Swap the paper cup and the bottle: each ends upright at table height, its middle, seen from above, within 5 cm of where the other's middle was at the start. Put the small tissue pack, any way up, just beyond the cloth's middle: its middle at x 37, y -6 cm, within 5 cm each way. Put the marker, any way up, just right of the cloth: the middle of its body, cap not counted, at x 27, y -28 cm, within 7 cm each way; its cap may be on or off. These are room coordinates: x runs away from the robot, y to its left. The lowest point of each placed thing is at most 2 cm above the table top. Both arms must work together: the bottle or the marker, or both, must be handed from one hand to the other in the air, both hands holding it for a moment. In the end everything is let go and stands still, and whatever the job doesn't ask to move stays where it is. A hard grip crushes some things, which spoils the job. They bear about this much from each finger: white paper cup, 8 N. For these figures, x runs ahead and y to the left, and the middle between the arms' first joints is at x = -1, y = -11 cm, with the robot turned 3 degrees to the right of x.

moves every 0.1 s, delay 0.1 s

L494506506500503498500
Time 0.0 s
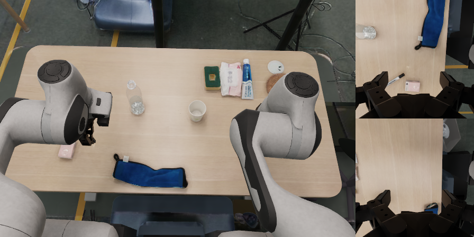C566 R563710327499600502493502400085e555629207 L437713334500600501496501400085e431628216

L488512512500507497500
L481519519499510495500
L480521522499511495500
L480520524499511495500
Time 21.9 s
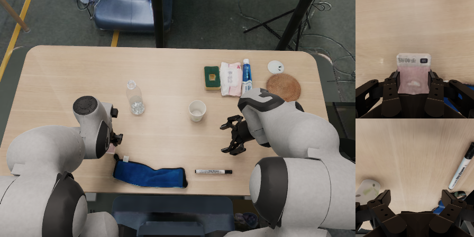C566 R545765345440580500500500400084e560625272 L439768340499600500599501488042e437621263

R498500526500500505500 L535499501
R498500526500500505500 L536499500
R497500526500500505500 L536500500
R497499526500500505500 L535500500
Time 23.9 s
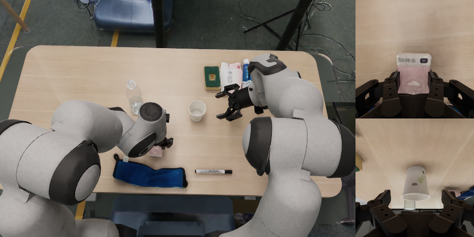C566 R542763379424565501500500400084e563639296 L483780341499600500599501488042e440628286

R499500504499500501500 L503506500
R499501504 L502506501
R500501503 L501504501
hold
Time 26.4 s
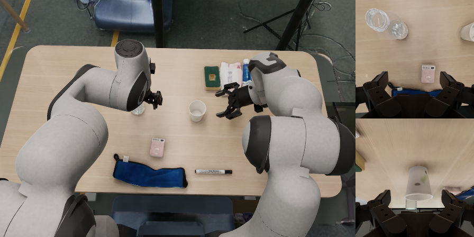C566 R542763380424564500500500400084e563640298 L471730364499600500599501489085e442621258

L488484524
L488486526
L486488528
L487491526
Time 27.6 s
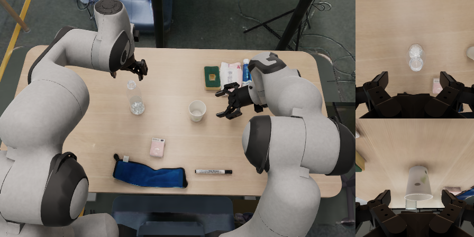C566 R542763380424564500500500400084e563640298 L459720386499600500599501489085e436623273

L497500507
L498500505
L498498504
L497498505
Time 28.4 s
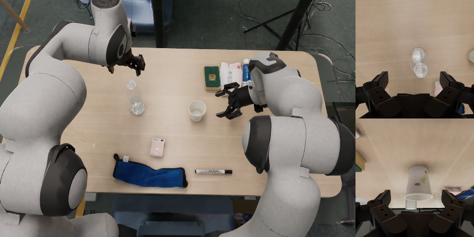C566 R542763380424564500500500400084e563640298 L457720390499600500599501489085e435624277

hold
hold
hold
hold
R492507499 L503506497500501499473
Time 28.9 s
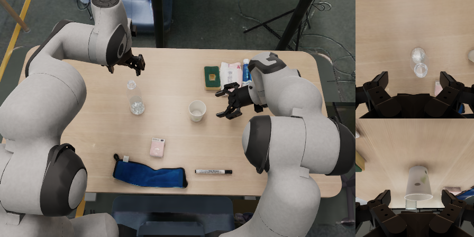C566 R542763380424564500500500400084e563640298 L457720390499600500599501489085e435624277

R485514497 L505511495500500499473
R476523497 L507519493501500500477
R474524497 L508521494501500500487
R484514499 L505513496
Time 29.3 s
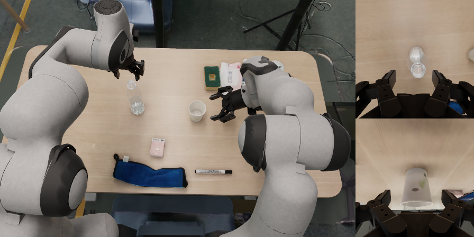C566 R535770379424565499500499400084e561642300 L459725388500600500599500488059e435624277

R488511500 L502510499
R489509501 L500509500
R484513500 L502513499
R490509500 L502508500
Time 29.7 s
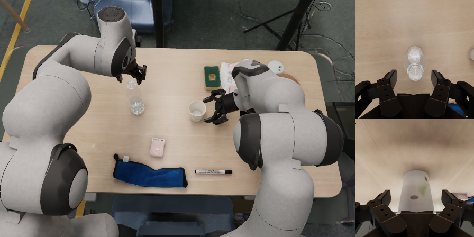C566 R529775378424564500500499400084e559644302 L460729387500600500599500488058e435624277

R494505501 L501504500
R495504501 L500504500
R492507500 L500507499
R492507501 L500507501
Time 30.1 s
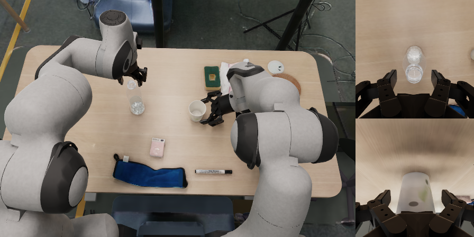C566 R526778378424564500500499400084e558646304 L460732386500600500599500488058e435624278

R496503502 L500504501
R496502501 L500503501
R495504500 L500504500
R494505500 L500505500
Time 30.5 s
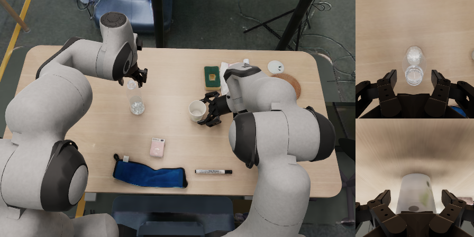C566 R524779378424564500500499400084e557647305 L460733387500600500599500488058e435625279

R496504501501500500479 L500505500500499500460
R498502501501500500479 L500503501500499501460
R499501501501500500483 L500502501500500501460
R499500501500500500492 L501501501500500500460
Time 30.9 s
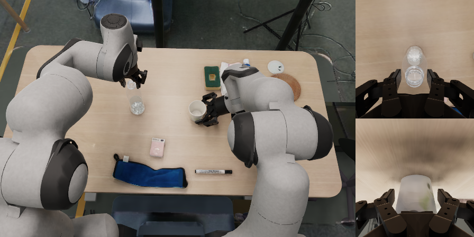C566 R522781378424565500500500400067e557647305 L460735386500600500599500488039e435625280

L500500501500500500466
L500500500500500500475
L500500500500500500475
L500500500500500500475
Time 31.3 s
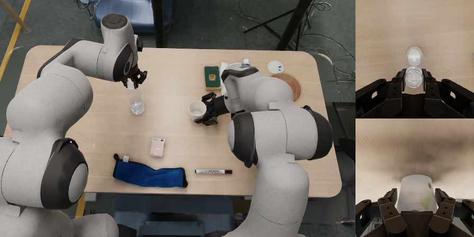C566 R522781378424565500500500400063e557647305 L460735387500600500599500488025e435625279

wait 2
R500490500 L500492500
R500480500 L500484500
R498469499 L500466500
R496467498 L501456499
R487479500 L501455499
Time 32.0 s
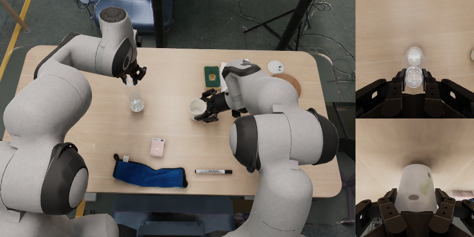C566 R521772379424564500500500400063e557643301 L460726387499600500599501488025e435624277

R479490502 L501461499
R477498502 L500470499
R474499504 L500469500
R470499506 L500466499
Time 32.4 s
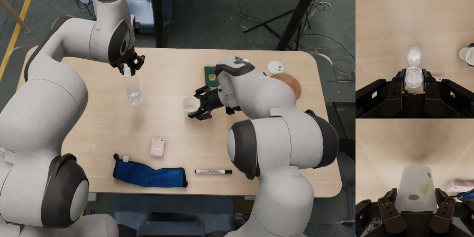C566 R513768379424565499501499400063e554641298 L460711387499600500599501488025e436623272

R465500506 L501472499
R464502506 L500481499
R466501506 L500494500
R467501507 L500498500
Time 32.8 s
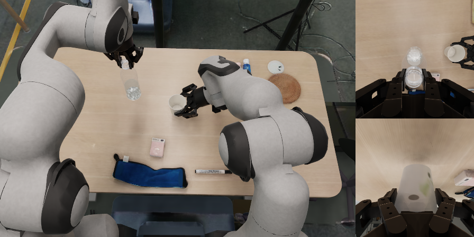C566 R499767381424565499501499400063e550642299 L460701387499600500599501488025e437622270

R466501507
R465501507
R466501506
R466501506
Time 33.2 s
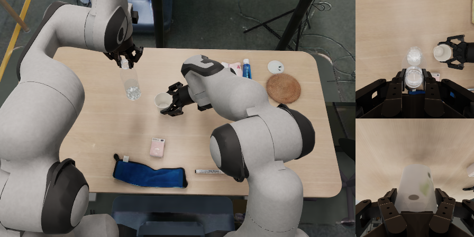C566 R487767382424565499501499400063e546643300 L460701387499600500599501488025e437622270

R466501506
R465501507
R466502507
R468502507
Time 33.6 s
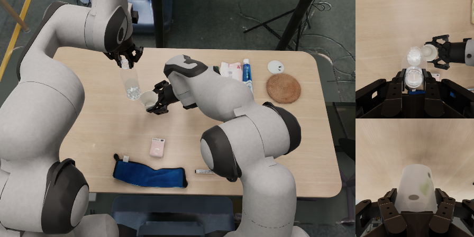C566 R471768384424565499501500400063e540647302 L460701387500600500599500488025e437622270

R480502504
R487507503
R490512503
R487514504
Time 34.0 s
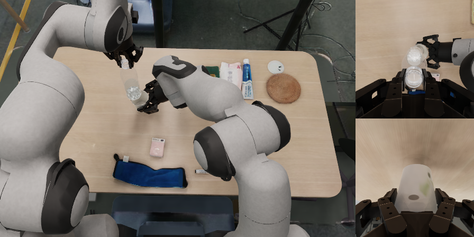C566 R463769385424565499500499400063e537649304 L460701387500600500599500488025e437622270

R490508503
R497506501
R501507501
R500510500
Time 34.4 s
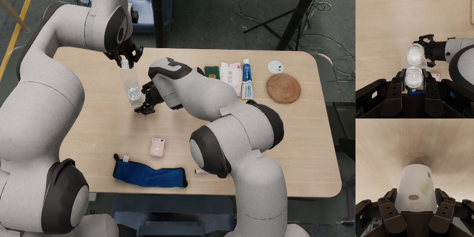C566 R459773386424565499500499400063e535653306 L460701387500600500599500488025e437622270

R499509501
R499505501
R500506501
R500507501
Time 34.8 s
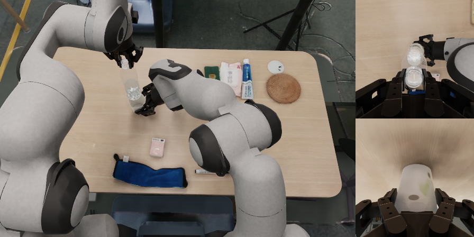C566 R459776386424565499500499400063e535655307 L460701387500600500599500488025e437622270

R499508501
R499504501
hold
hold
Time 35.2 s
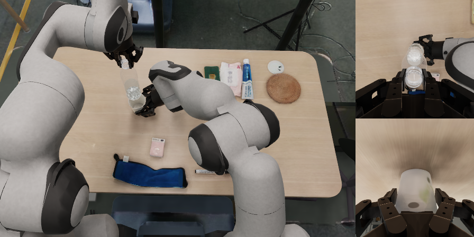C566 R459779386424565499500499400063e534657308 L460701387500600500599500488025e437622270

hold
hold
hold
R501499500501500501522
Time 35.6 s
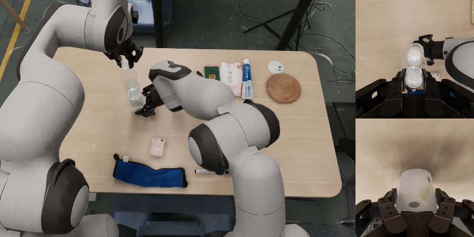C566 R459778386424565500500500400063e534657308 L460701387500600500599500488025e437622270

R501499500501500501522
R501499500500500500518
R501499499499500499509
R508492499
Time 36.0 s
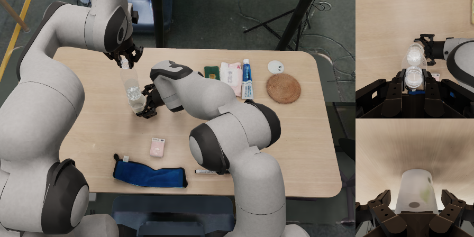C566 R459778387423564500500500400084e535656308 L460701387500600500599500488025e437622270

R516486499
R525479499
R528477498
R521484497
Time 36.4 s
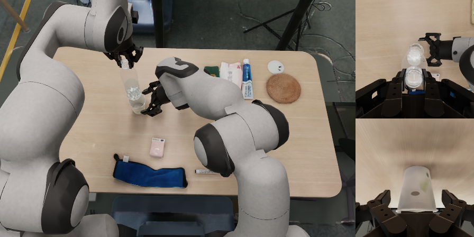C566 R466772387424564501500500400085e538651306 L460701387500600500599500488025e437622270

R521486496 L511501499
R523487496 L521501497
R532487496 L532502496
R535489496 L534503497
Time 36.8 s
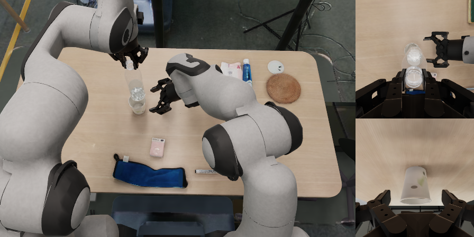C566 R476766386424565500500500400085e542646302 L466701385500600500599500488025e438622270

R534496494 L534504498
R532497494 L534504498
R533496494 L534503497
R534495494 L534502497
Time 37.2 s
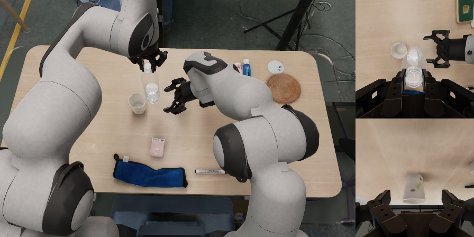C566 R490764385424565500500500400085e548642300 L480703384500600500599500488025e439623272

R534496494 L534502498
R533496495 L534503498
R533496495 L534503497
R533496494 L534503497
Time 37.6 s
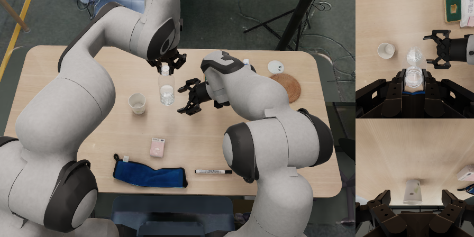C566 R504762384424565500500500400085e553640297 L495704382500600500599500488025e441624275

R533496494 L534504497
R533496494 L534506497
R533496495 L532511498
R534497494 L531514498
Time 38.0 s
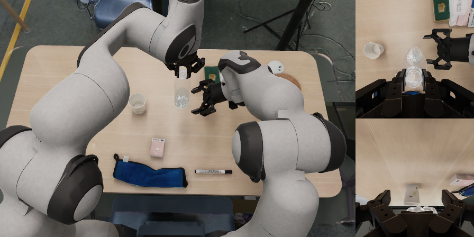C566 R518761382424565500500500400085e557638296 L509706380500600499599500488025e443626280

R534496494 L526522499
R533496494 L523526499
R533496494 L516531500
R531496495 L512531501
